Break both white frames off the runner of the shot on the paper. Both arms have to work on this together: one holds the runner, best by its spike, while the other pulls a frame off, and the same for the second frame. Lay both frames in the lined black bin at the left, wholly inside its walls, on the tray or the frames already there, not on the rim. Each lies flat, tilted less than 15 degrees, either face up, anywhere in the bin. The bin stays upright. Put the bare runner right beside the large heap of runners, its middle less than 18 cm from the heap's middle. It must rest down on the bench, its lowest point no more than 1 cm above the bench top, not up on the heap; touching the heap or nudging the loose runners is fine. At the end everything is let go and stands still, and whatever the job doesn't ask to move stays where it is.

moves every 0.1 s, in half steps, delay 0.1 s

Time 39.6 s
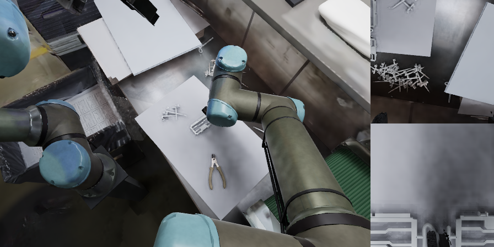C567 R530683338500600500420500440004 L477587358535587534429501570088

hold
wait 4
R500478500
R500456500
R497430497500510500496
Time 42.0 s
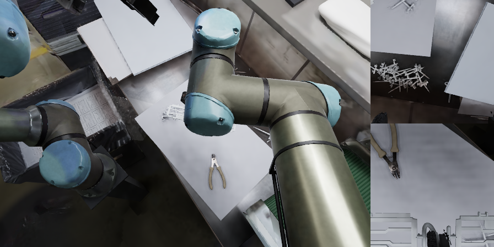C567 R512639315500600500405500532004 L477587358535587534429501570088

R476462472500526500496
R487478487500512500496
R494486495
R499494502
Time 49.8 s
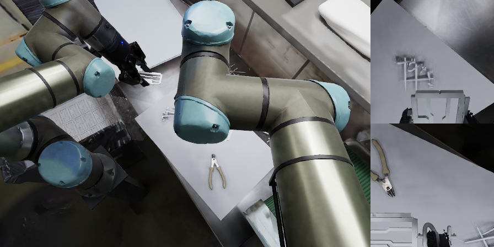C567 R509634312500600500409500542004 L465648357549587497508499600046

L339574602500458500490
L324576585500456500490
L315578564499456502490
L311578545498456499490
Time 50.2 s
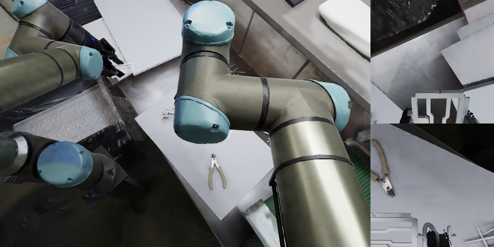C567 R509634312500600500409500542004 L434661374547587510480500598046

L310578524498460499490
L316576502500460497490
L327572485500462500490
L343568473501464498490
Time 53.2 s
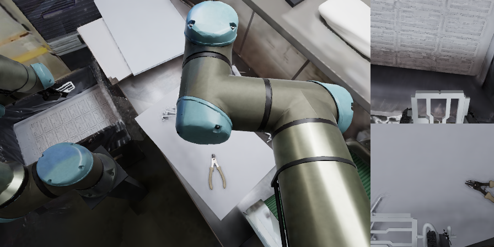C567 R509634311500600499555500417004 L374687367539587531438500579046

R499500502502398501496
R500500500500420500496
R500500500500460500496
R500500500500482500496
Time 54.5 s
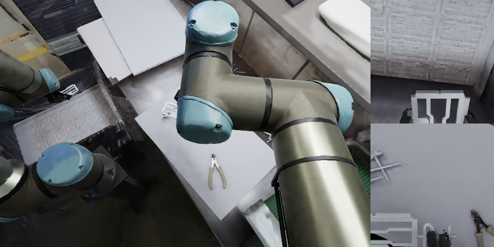C567 R509634311499600500591500457004 L371702371539587531438500579046

L495658506500502500490
L504658493
L510650482
L513630475
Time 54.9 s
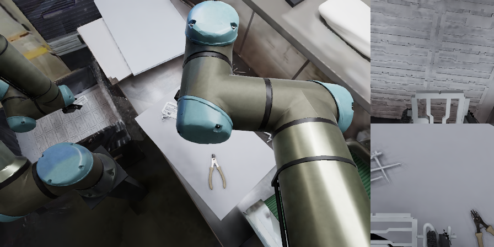C567 R509634311499600500591500457004 L371730370540587530439500579046

L513602475
L511564481
L506530490
L501506498
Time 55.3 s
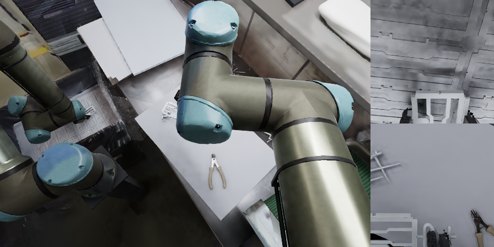C567 R509634311499600500591500457004 L373744367540587530439501579046

hold
hold
hold
L499500502502502501520
L499500502502502501520
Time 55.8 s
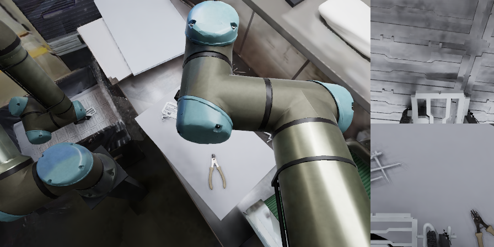C567 R509634311499600500591500457004 L373744367540587530439501579046

L499502502502500501520
L500502500500500500515
L501478498
L503454497
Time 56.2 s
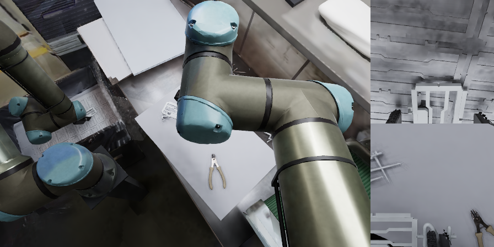C567 R509634311499600500591500457004 L373744367540587531439500579066

L508410496
L515390494500504500500
L530374492500508500500
L537376490500512500500
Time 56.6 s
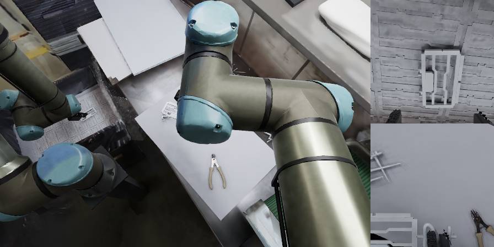C567 R509634311499600500591500457004 L376726366540587530441500581066

L555384484500514500500
L566390480500518500500
L584404474500522500500
L588408472500524500500
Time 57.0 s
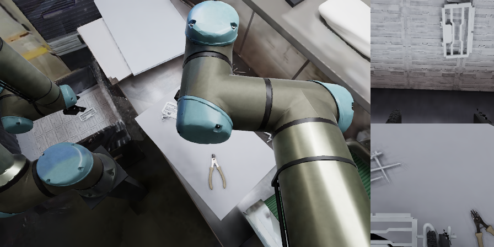C567 R509634311499600500591500457004 L385708363543587526448500585066

L598418467500526500500
L601422467500526500500
L603428464500526500500
L603428464500526500500
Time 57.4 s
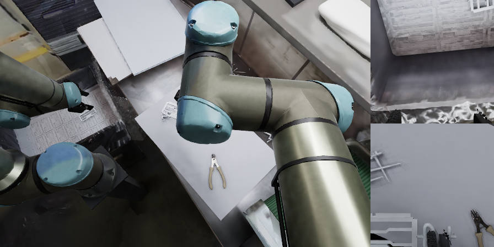C567 R509634311499600500591500457004 L402693357546587519462500592066

L602428463500528500500
L603430461500528500500
L602430460500528500500
L603432458500528500500
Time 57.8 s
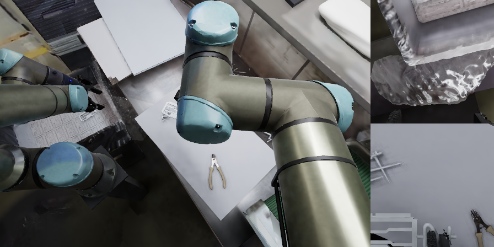C567 R509634311499600500591500457004 L423678350549586510480500598066

L602430460500528500500
L603432458500528500500
L603430458502528501500
L603430458502528501500
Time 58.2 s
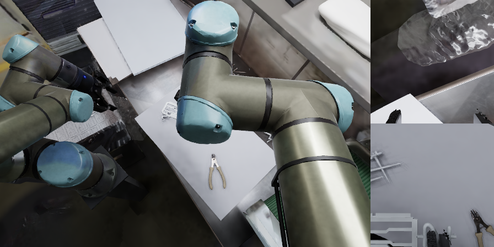C567 R509634311499600500591500457004 L442666342550586501498500600066

L601430457500528500500
L601430457500528500500
L600430456500528500500
L600430456500526500500
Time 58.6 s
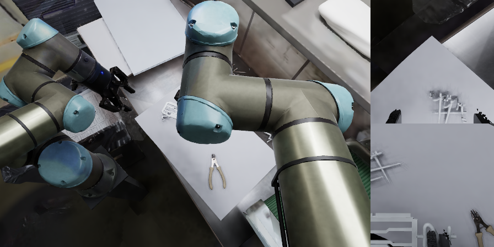C567 R509634311499600500591500457004 L458655336550587493513500599066

L600430456500526500500
L601430454500528500500
L600430453502528501500
L600432453500528500500
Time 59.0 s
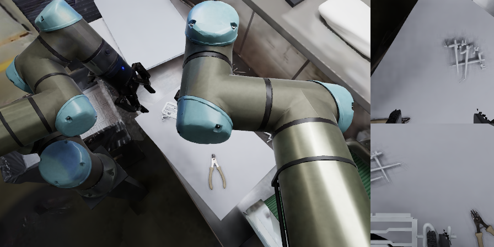C567 R509634311499600500591500457004 L478640326548586484532500595066

L582446462500522500500
L564458470500518500500
L531480484499508502500
L514492493
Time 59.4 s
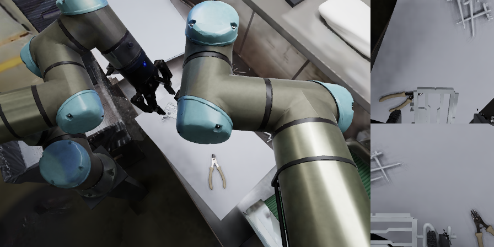C567 R509634311499600500591500457004 L491631320546586479543500590066

hold
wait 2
L504510498
L507518495
L511526493
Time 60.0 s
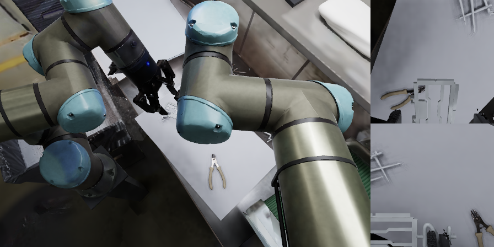C567 R509634311499600500591500457004 L491632320545587478542500591066

L511526493500502500500
L511526493
L511526493
L511524493
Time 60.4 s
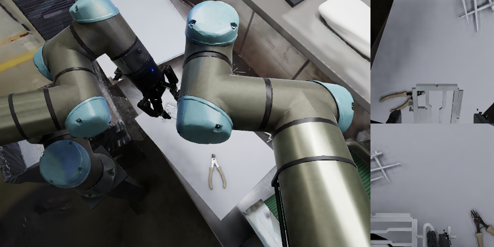C567 R509634311499600500591500457004 L493637319545586478543500590066

L509522495
L505514497
L504510498
L501506498502500501460
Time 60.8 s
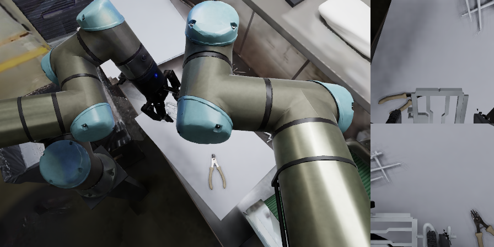C567 R509634311499600500591500457004 L494640318545586478543500590066

L500504500502500501460
L500502500500500500460
L500502500500500500460
L500502500500500500460
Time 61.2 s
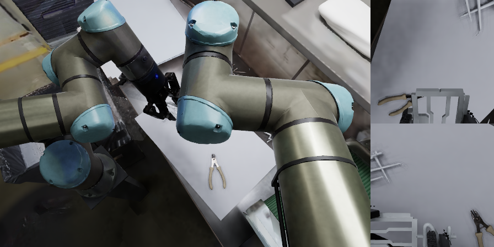C567 R509634311499600500590500457004 L494640318545587478543500590046

L500502500500500500460
L499500502500500500460
L500500500
hold
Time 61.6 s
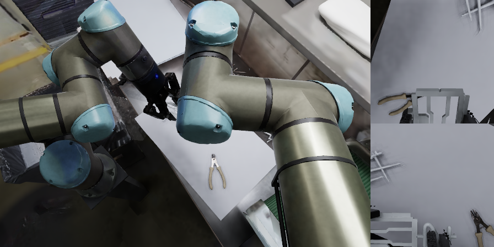C567 R509634311499600500590500457004 L494640318545587478543500590046

hold
hold
L496500502
L492500504
L488500505
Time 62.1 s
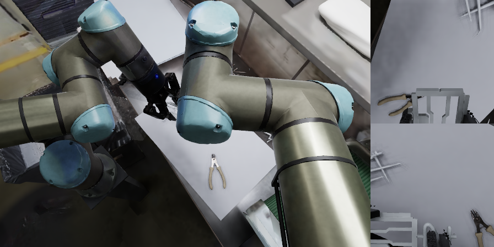C567 R509634311499600500591501457004 L494640318545587478543500590046

L486500507
L484500507
L482500509
L488500505
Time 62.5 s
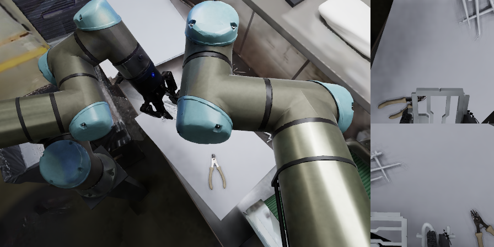C567 R509634311499600500591500458004 L491640320545587479543500590046

L478470510
L466440516
L470442514
L486476507
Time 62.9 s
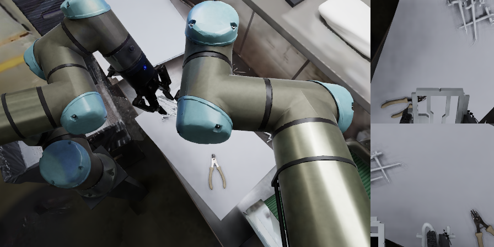C567 R509634311499600500591500458004 L486633322545587479543500590046

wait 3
L500500503
L496506517500496500490
L489512538500490500490
L480518561500484500490
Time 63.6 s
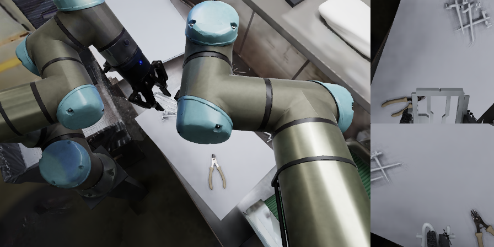C567 R509634311499600500591500457004 L485634325545587480541500591046

L469528578502480501490
L456536596502476501490
L440542609502472501490
L419548618500468503490
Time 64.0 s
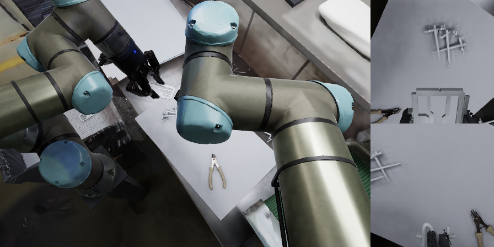C567 R509634311499600500591500457004 L480639338547587486530500595046

L401552621500464503490
L381558620500462500490
L361564613500460500490
L341570602500460500490
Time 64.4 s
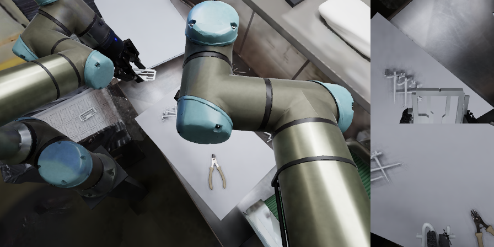C567 R509634311499600500591500457004 L458650362548587498505500600046

L326574586499458502490
L313576568500458500490
L305576545500458500490
L305578524501460498490
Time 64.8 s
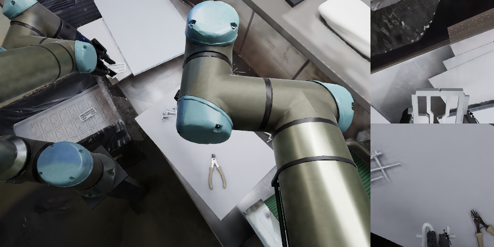C567 R509634311499600500591500457004 L425663376547588510478500598046

L307578503500462497490
L315576484500464497490
L330570467500464500490
L349564457500468500490
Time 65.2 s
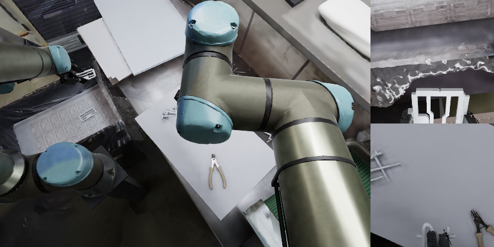C567 R509634311499600500591500457004 L392677374544587521456500590046

L369558450501472498490
L389550452501476498490
L412540455501480498490
L437530463500484500490
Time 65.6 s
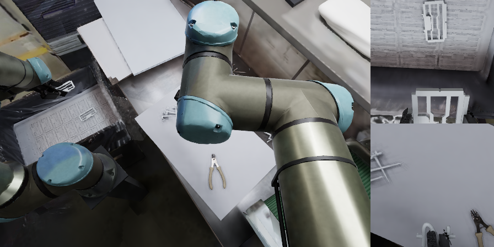C567 R509634311499600500591500457004 L370687365541587529442500582046

L462520476500492500490
L484508491
L497502497
hold
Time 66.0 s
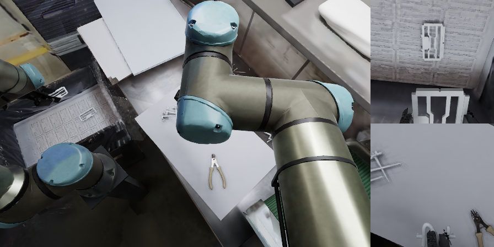C567 R509634311499600500591500457004 L366689362540587530439500580046

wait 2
L493510502
L479538503
L459582505
L445626501
L440660491
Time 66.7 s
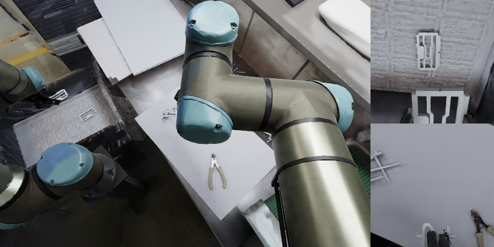C567 R509634311499600500591500457004 L360701363539587530439500580046

L444678477
L456682463
L470670454
L485640456
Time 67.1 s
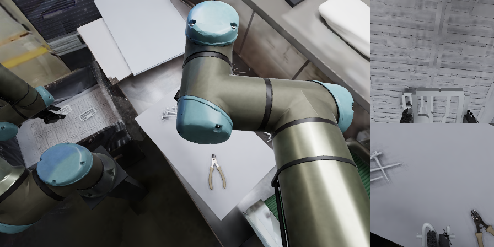C567 R509634311499600500591500457004 L352733357540587530439500580046

L493592468
L497542485
L498510496
hold
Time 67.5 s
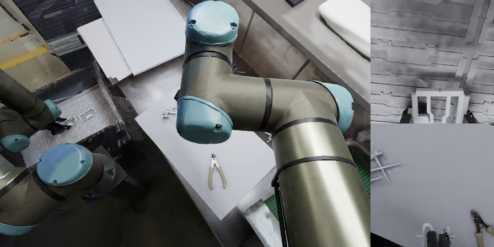C567 R509634311499600500591500457004 L351744353540587530439500580046

hold
hold
L500502500500500500520
L500502500500500500520
L500502500500500500520
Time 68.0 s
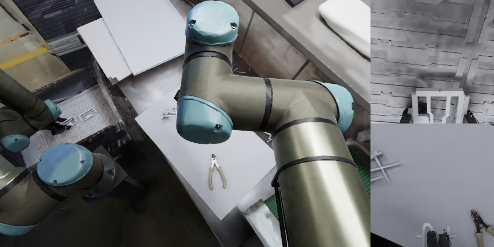C567 R509634311499600500591500457004 L351744353540587530439500580049

L500502500500500500515
L500482500
L500460500
L500420500
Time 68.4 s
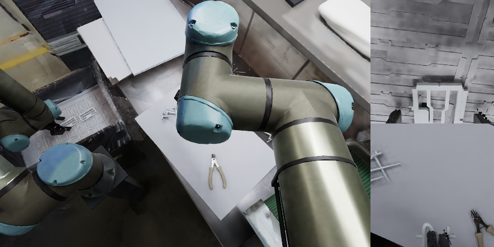C567 R509634311499600500591500457004 L351743353540587530439500580066

L500398500
L497382500
L498382499
L499382502
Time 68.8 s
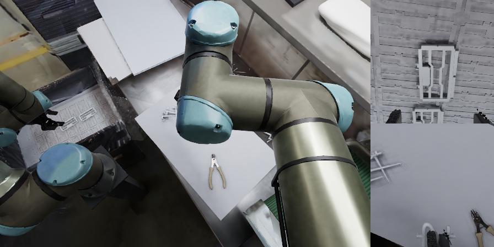C567 R509634311499600500591500457004 L351722353540587530439500580066

L500382500
L500384500
L500384500
L500384500
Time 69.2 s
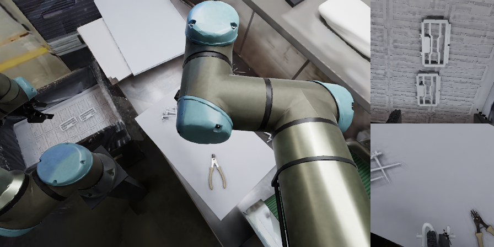C567 R509634311499600500591500457004 L351702353540587530439500580066

L499382502
L500402500
L499424502
L500462500
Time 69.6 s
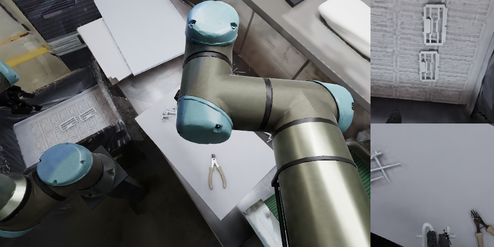C567 R509634311499600500591500457004 L351684353540587530439500580066

L499482502
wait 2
R503508515
R509530557
R519568615
